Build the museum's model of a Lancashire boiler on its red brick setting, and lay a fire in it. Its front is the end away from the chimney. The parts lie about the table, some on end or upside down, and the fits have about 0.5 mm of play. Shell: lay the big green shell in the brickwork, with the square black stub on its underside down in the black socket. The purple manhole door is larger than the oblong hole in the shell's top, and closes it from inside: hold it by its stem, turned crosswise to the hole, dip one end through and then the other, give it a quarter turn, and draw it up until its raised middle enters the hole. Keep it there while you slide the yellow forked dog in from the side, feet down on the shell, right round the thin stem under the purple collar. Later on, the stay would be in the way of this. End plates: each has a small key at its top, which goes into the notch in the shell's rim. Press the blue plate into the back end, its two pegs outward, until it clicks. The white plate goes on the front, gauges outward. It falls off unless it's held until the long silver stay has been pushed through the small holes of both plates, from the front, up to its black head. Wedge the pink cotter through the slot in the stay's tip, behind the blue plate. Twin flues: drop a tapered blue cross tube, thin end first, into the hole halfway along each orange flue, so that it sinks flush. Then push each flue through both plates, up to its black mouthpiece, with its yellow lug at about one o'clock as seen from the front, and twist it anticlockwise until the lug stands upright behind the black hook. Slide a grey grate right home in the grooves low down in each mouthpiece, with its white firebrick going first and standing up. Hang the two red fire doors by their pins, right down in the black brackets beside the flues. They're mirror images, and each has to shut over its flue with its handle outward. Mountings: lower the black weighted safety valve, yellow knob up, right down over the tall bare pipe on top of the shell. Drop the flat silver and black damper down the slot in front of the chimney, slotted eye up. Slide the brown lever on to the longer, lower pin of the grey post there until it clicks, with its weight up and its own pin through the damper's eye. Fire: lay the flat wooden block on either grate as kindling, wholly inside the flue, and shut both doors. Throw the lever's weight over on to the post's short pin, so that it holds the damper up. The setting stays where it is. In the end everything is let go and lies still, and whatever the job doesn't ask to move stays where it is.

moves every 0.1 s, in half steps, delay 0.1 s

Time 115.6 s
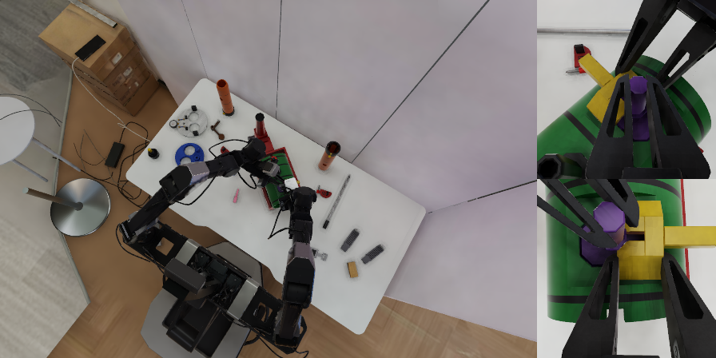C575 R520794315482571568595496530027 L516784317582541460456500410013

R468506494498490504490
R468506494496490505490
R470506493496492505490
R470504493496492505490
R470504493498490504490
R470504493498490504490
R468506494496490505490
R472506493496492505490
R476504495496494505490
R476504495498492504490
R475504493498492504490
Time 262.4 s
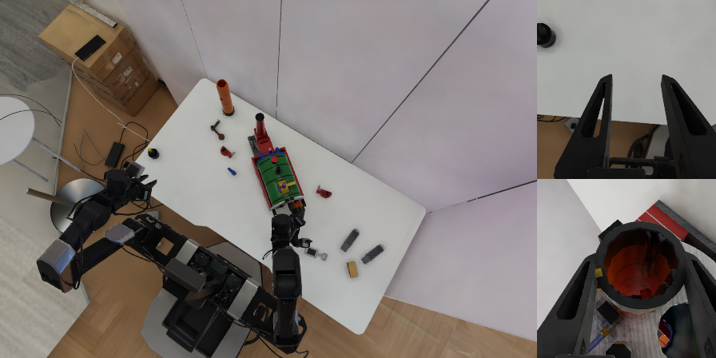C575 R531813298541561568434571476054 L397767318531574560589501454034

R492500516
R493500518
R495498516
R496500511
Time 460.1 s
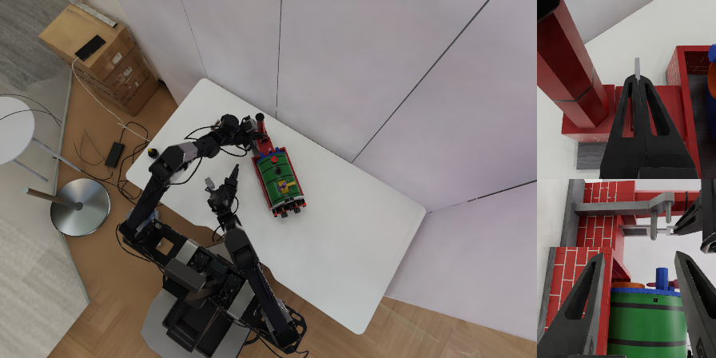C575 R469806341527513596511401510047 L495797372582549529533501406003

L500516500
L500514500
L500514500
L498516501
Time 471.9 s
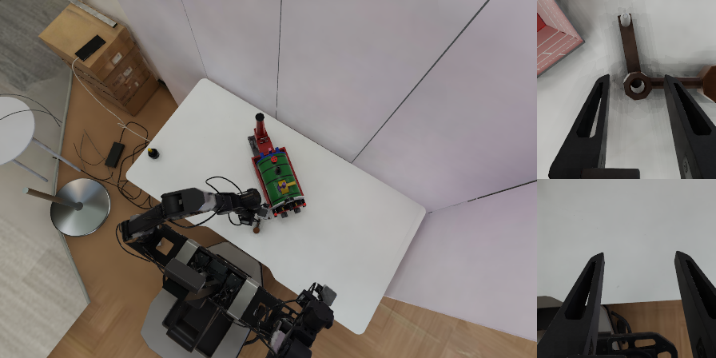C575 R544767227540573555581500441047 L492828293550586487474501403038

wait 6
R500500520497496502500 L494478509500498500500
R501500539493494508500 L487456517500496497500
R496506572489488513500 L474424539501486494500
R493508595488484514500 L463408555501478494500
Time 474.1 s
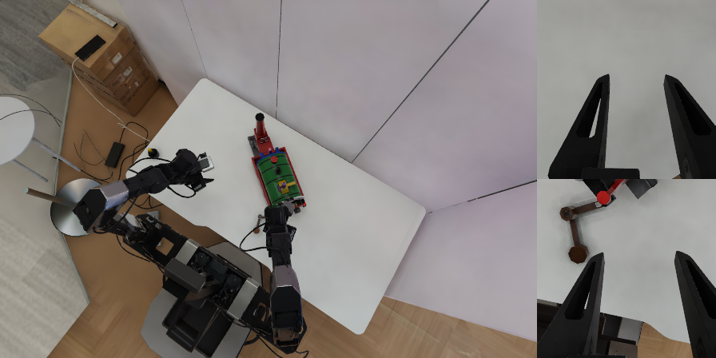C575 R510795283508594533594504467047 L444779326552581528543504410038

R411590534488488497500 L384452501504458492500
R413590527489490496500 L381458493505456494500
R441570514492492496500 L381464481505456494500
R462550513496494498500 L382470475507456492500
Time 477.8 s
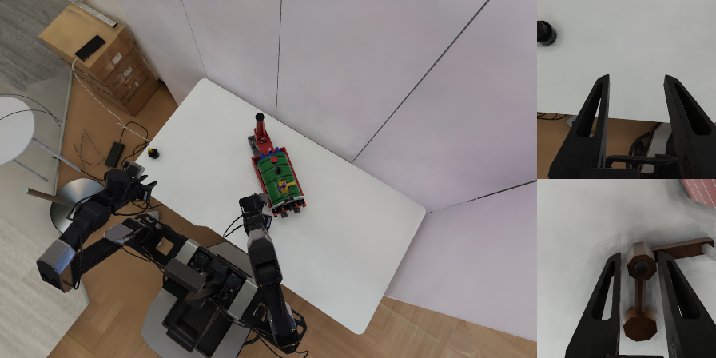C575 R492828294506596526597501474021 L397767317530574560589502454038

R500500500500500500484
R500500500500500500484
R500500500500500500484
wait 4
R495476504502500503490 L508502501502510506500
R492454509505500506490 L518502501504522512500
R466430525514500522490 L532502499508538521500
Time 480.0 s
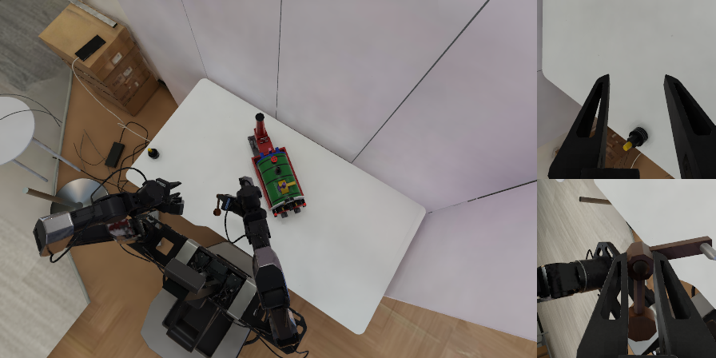C575 R457777305428553545562578507018 L424767308546576546473562426038

R493486500504496505490 L552498459529560523500
R497490502 L552500452529560523500
R500492503 L548500450531558522500
R498494501 L547502446533560521500
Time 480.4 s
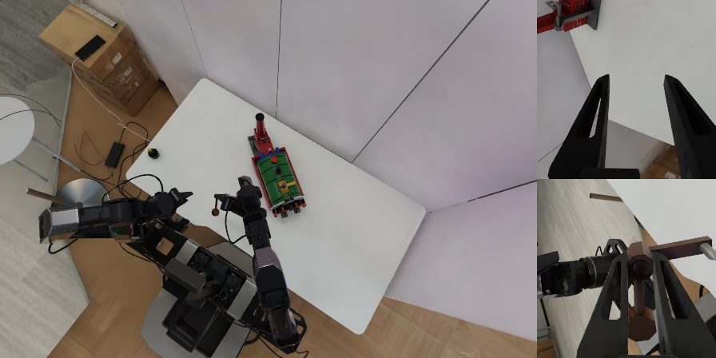C575 R456776305426551544560580509018 L433767301551575542438566458038

R498494501 L547504443533562521500
R498494501 L546510444531558519500
R498494501 L547514446532556516500
R498496501 L536516461523538511500
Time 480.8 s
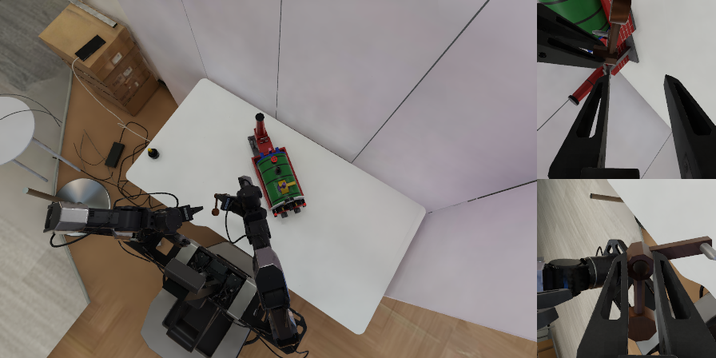C575 R456775305426550544559580509018 L441768291557573537420560504038

L523516478512520506500
L511512494504508502500
L504506502
hold
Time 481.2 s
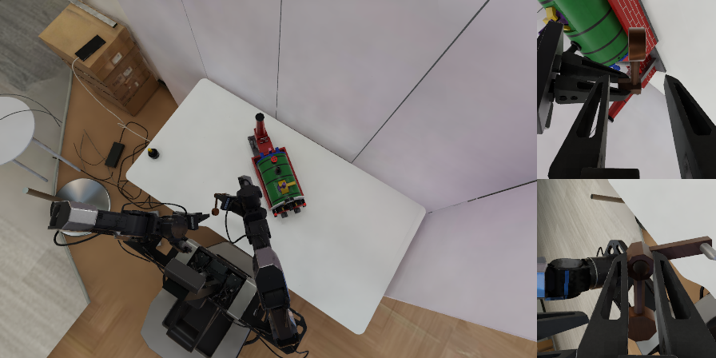C575 R456775305426550544559580509018 L446770287560572534420557519038

hold
hold
hold
L512518506504498499500
L524532512
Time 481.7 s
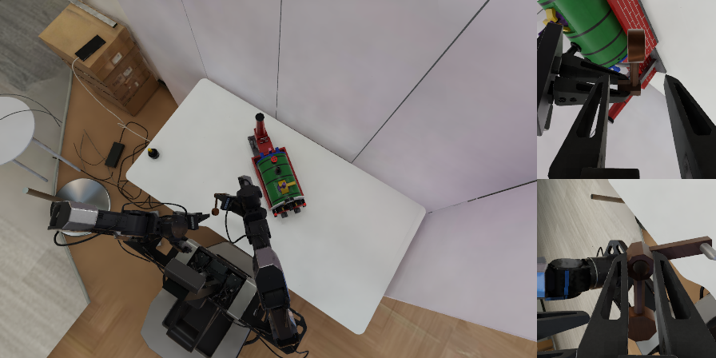C575 R456775305426550544559580509018 L446770287561572534421558519038

L519536513
L517530513
L517524510
L514524509
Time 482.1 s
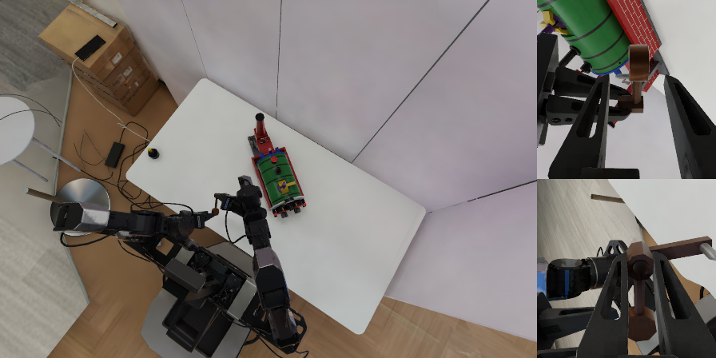C575 R456775305426550544559580509018 L450775289561571536421558520038

L510520507
L508514507
L509512506
L509514506
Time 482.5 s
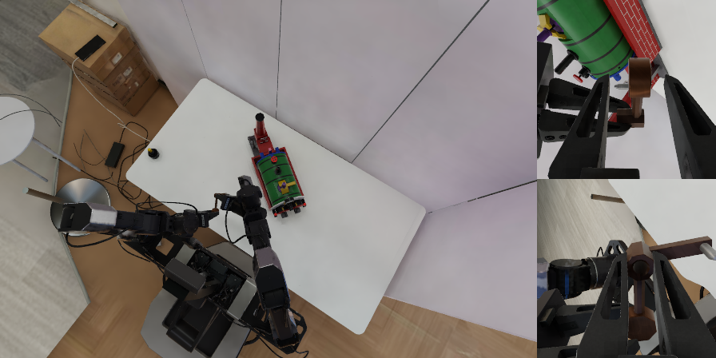C575 R456775305426550544559580509018 L452778290560571536421558520038

L509514506
L508514507
L504510505
L501506502
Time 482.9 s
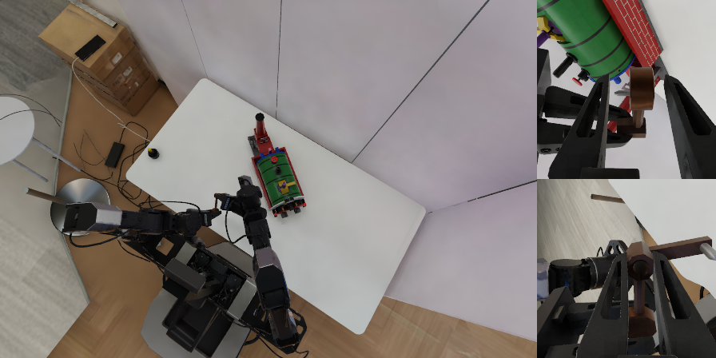C575 R456775305426550544559580509018 L454780291560571536421557520038

hold
hold
L500502500500500500461
L500502500500500500461
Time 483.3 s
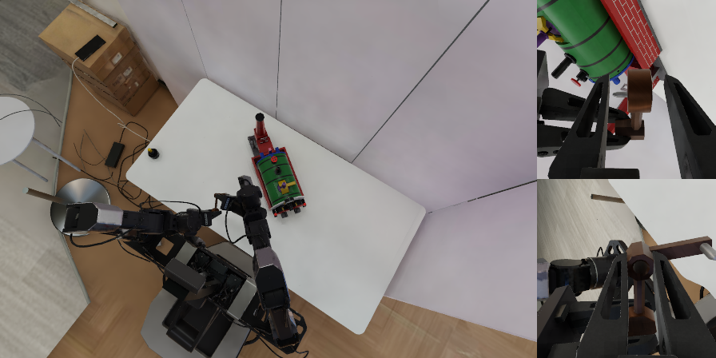C575 R456775305426550544559580509018 L454780291560571536420557519032

L500502500500500500475
L500500500500500500487
L500500500500500500487
L500500500500500500487
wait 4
R500500500500500500514
R500500500500500500514
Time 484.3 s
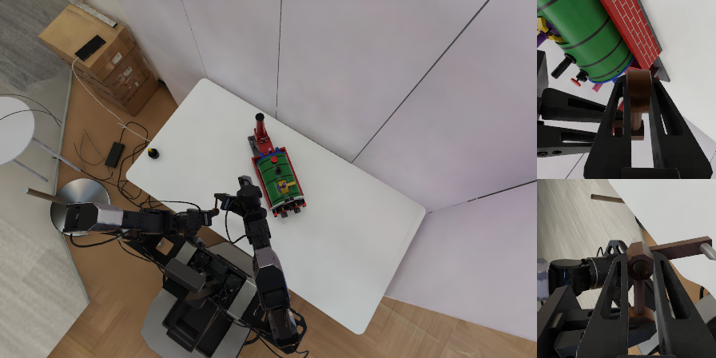C575 R456775305426550544559580509018 L454781291560571536420557519014

R500498500500500500511
hold
hold
hold
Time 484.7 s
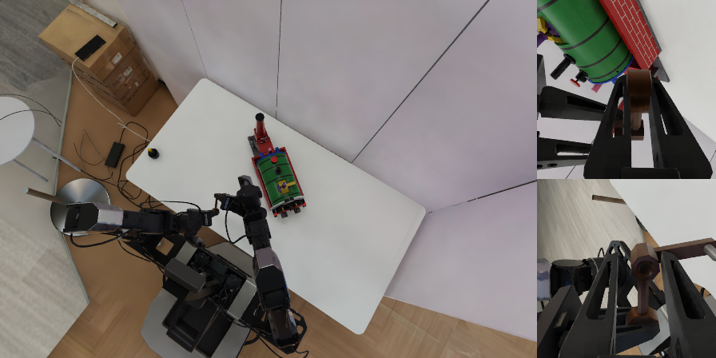C575 R456774305425550544559580510029 L454781291560572536420557519014

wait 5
R510496493
R521492487
R527486483
R528484484
R527484483
R525484484
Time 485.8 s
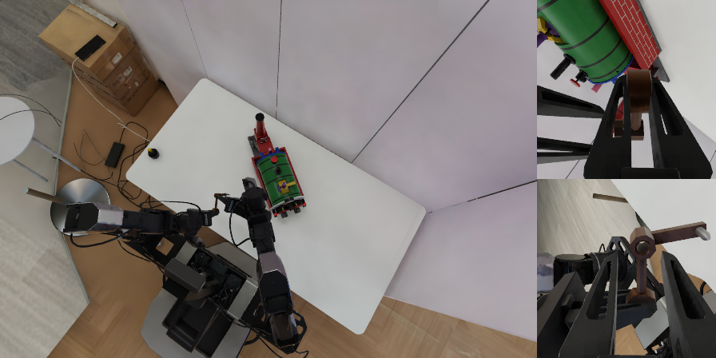C575 R461772302425549544559580510029 L454781291560572536420557519014

R517490490
R509496496
hold
hold
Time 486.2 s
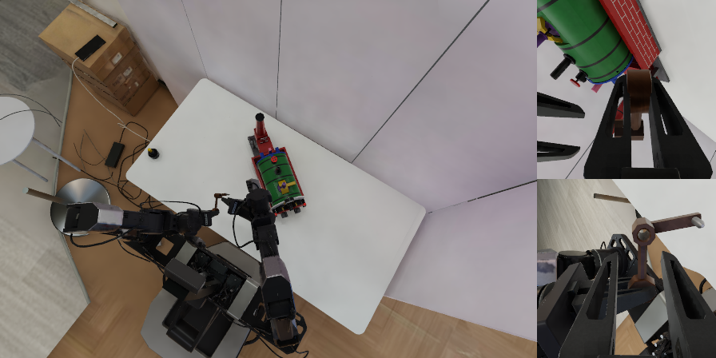C575 R463769301425549545559580510029 L454781291560572536420557519014

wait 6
R515490497500502497500 L508494511495492496490
R531480492502504496500 L519488523488484494490
R566466489507514490500 L533476548479472485490
R593458484511520484500 L543468568473464480490
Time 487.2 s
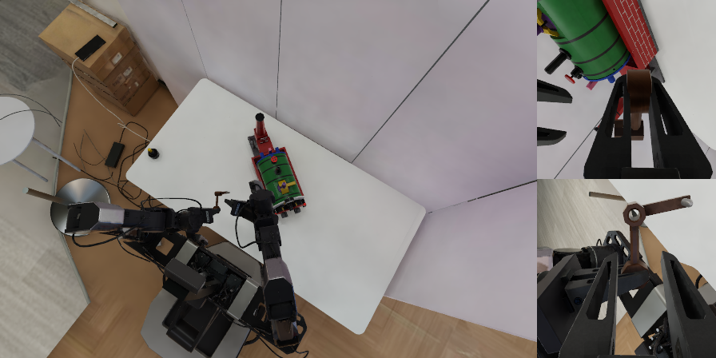C575 R468769299428552546561579508029 L456780294559572536421560511014

R611458472510526480500 L546466586469458475490
R618464465509528478500 L548466592468458474490
R617470453509528476500 L550472595465462469490
R618476448508530474500 L552476598462464466490
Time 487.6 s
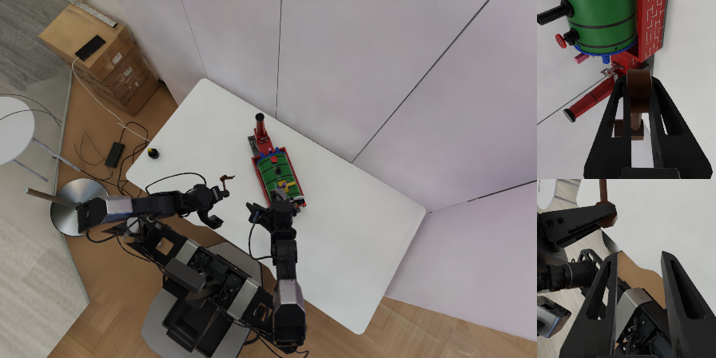C575 R489762294444557560573568503029 L465774309562570535434571476014

R611482438505530474500 L552486601461470464490
R609486432505530474500 L552490601462476461490
R602490422503530473500 L544494604462478461490
R600494416500530473500 L537496607462480458490
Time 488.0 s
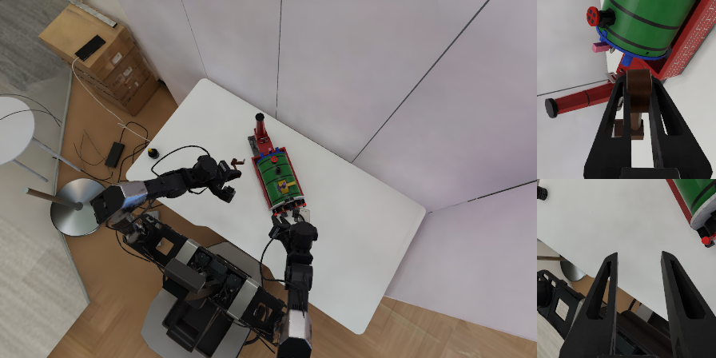C575 R510759282469563571584553490029 L475771326574562528460573444014

R591498408499528471500 L529500610459480458490
R586502404496530471500 L520506612459480461490
R576506397494530472500 L522516598455476466490
R569510395491528472500 L525526584453472470490
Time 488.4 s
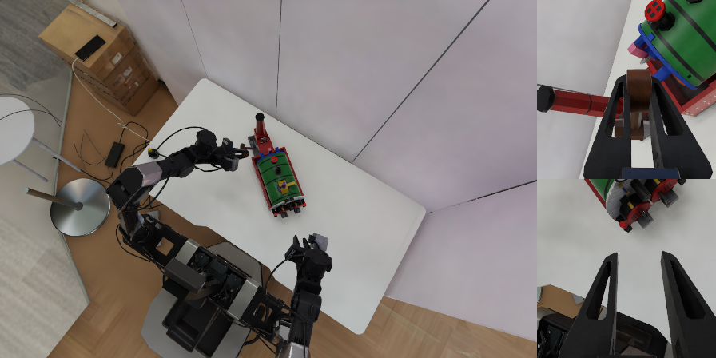C575 R528760265496568573589535472029 L481771345586547522489559420014

R560516389490528473500 L533538555451470477490
R555520385487530472500 L541544535450470480490
R542522385485528473500 L543548521455470483490
R532524392487526475500 L544552512459474485490
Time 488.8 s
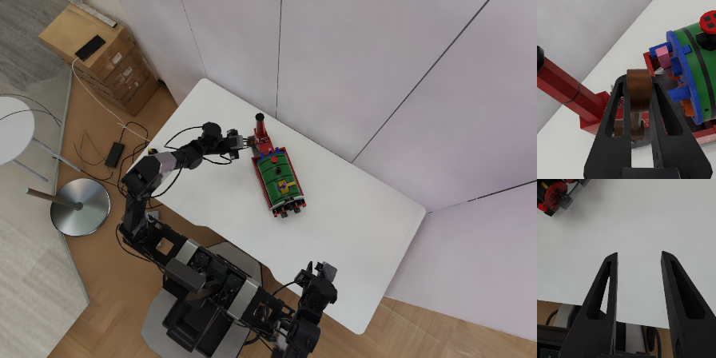C575 R540763243524572565587514453029 L487778357587541527517526405014

R521518420490520483500 L535550504467480489490
R511514444493514490500 L528546501476484491490
R506506471496508495500 L518536501485490493490
R503504483498506497500 L510530500492494496490
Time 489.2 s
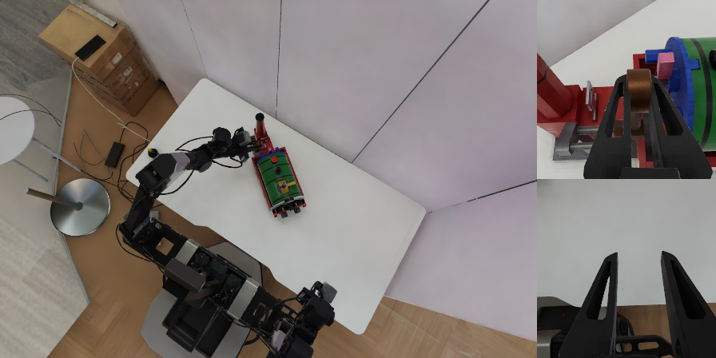C575 R544766229538573556582501443029 L493787358586540531532503405014

R501500494 L503522500
L502516496
L502506496
L503500498
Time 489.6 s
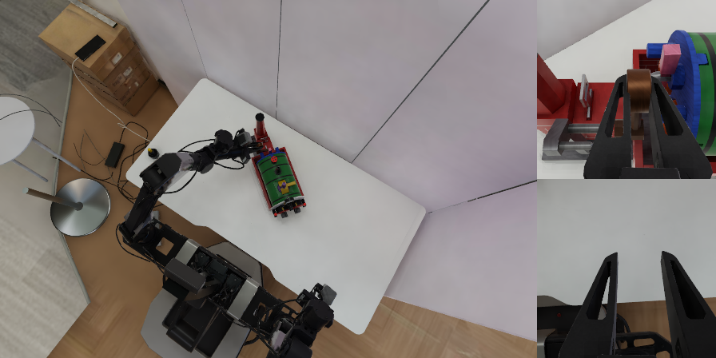C575 R544767228540573555581499442029 L493791359586540531534500406014

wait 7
L498500501
L496500505
L496498508502500499490
L496498508503502498490
L496498508
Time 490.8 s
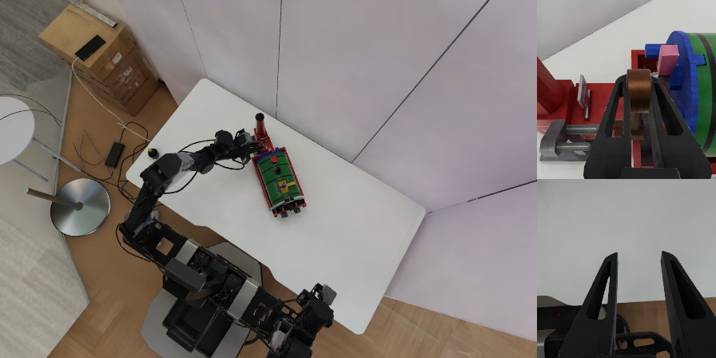C575 R544767227540573555581499441029 L494791358586539531534500406014

L494500512
L492502513
L494500512
L495498516
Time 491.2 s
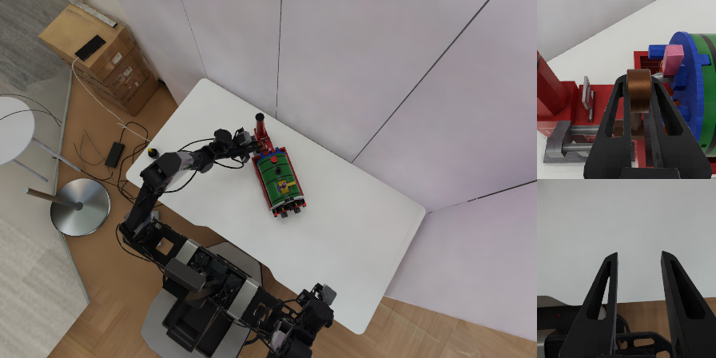C575 R544767227540573555581499441029 L493791359587539531533500406014

L494496519
L493498520
L491498524
L488498531
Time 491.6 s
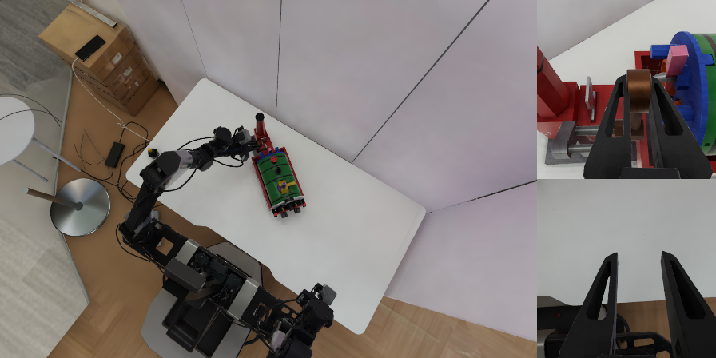C575 R544767227540573555581499441029 L493791360587539529532499405014

L486498535503496500490
L485498541504494499490
L485498543504492499490
L491498522
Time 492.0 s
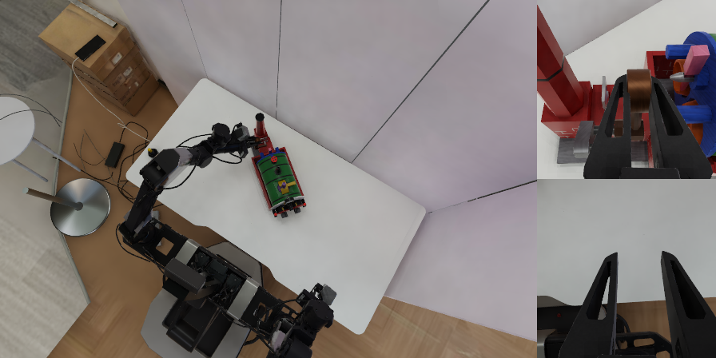C575 R544767227540573555581499441029 L491791364587539530533499405014

L493498515
L493498518
L493498518
L493496518
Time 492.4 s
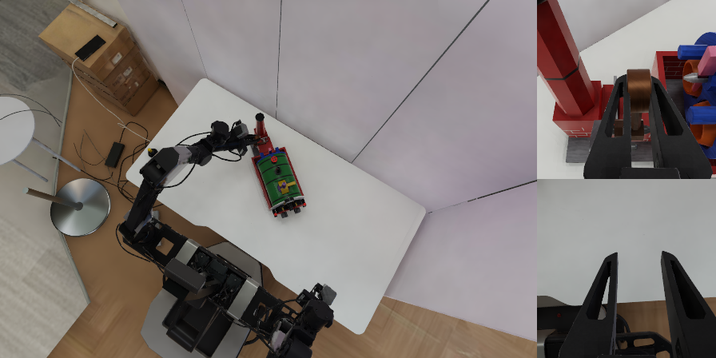C575 R544767227540573555581499441029 L490791367587539531533499406014

L492496516504498499490
L494496512
L496496508
L496498508
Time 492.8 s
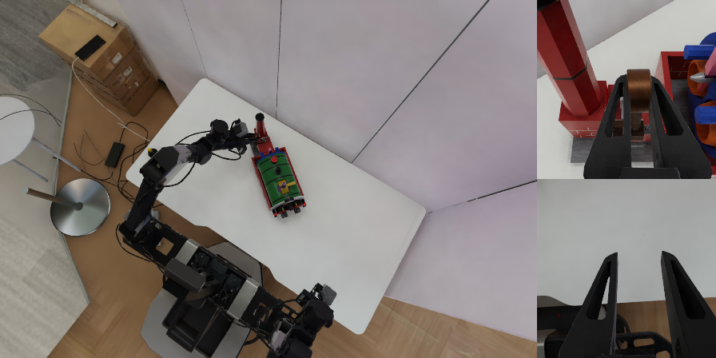C575 R544767227540573555581499441029 L490791368587539531534500406014

L496496508
L496496508
L496496508
L496498508
L496498508
L496498508
L496496508
L498498507
L498494507
L496488505
L496488501502498496490
L495488496502498493490
